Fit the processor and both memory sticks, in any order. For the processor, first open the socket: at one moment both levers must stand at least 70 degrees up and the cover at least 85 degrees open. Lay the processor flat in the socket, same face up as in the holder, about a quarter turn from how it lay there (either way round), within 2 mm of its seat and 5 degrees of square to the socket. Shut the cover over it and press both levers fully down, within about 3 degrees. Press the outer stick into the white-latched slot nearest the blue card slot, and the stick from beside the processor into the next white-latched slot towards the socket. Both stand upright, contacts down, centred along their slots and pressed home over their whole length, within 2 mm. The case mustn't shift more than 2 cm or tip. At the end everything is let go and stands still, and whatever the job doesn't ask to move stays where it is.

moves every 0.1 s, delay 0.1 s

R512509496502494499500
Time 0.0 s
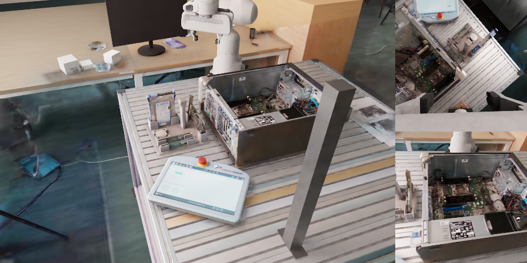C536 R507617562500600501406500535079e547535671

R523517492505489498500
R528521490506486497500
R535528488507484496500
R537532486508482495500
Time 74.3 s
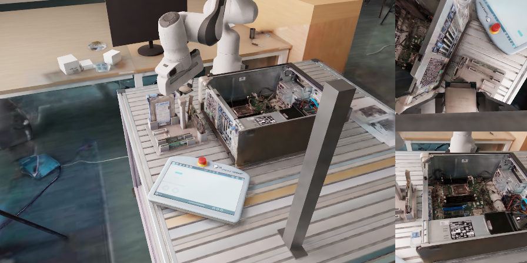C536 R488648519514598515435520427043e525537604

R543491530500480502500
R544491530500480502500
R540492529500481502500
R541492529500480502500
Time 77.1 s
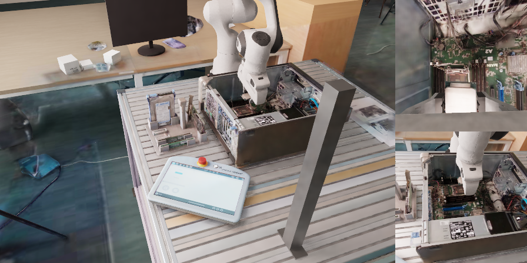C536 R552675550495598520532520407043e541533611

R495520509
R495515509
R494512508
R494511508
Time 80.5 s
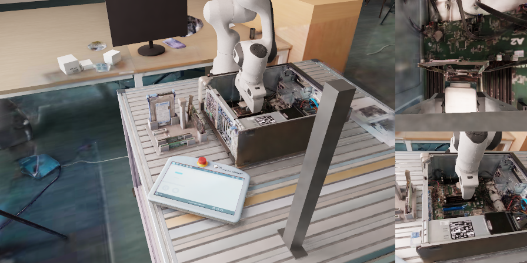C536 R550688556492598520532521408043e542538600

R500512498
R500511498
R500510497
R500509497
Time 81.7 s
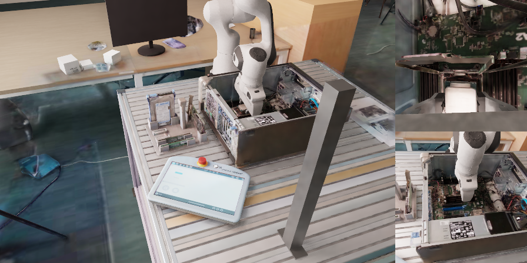C536 R550691555493598520532521408043e543540597

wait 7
R500499502
R500499502
R500499502
R500499502
R500499502
R500499502
hold
hold
hold
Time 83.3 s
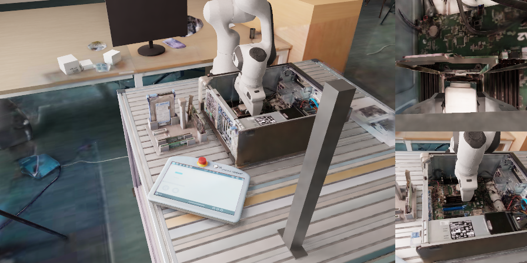C536 R550691555493598520532521408043e543540597

hold
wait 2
R500499500500500500504
hold
R500499500500500500505
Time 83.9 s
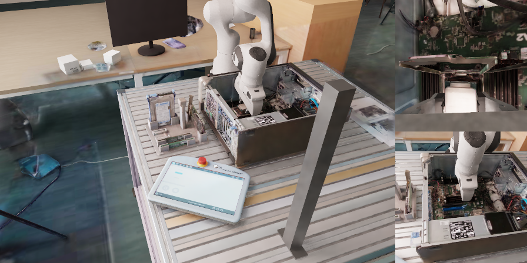C536 R550691555493598520532521408044e543540597

R500500500500500500505
R500499500501500500505
R500498500
R501495498501500500506
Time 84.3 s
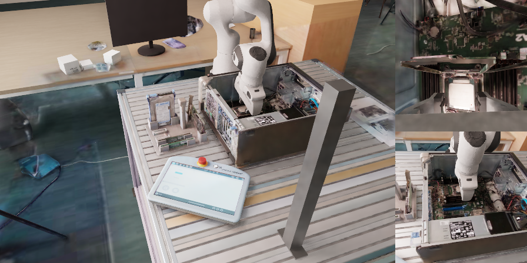C536 R550691555493598519532521408046e543540598

R501491497501500500506
R499482493501500500505
R498475491
R498478491
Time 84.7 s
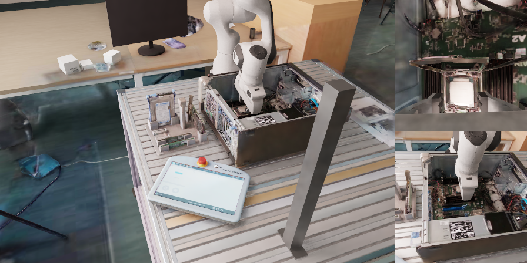C536 R550688555492598520532521408050e542539600

R499485493
R499493496
R499498498
hold
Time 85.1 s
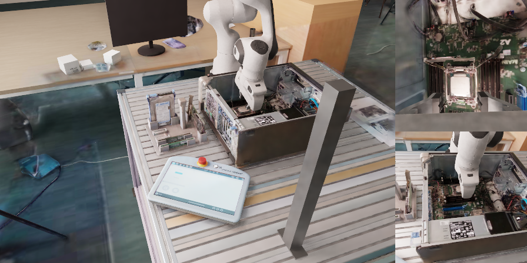C536 R550683553491598519532521407050e542536604

hold
hold
R501501498
R501501498
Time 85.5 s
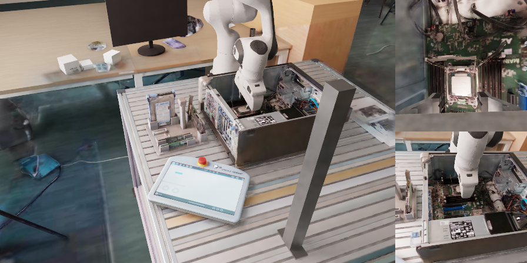C536 R549683553492598520531521407050e541536604

R501501498
R501502499
R501502499
R500502500
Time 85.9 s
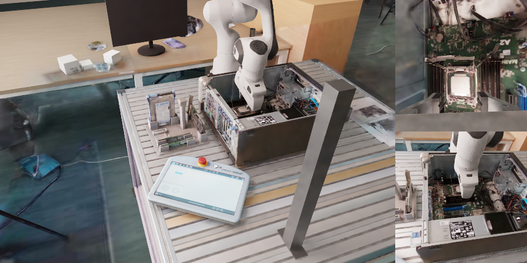C536 R549683553493598520532521408050e541536604

R500502500
R500506502500501500495
R500510505500501500495
R501514507500500500495
R501515508499500500494
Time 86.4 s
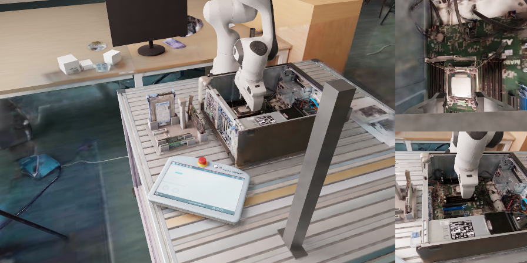C536 R549684554492597521532523408041e541537603

R501513505498500499494
R501512504497500500494
R501512502497500500494
R501512502497500500494
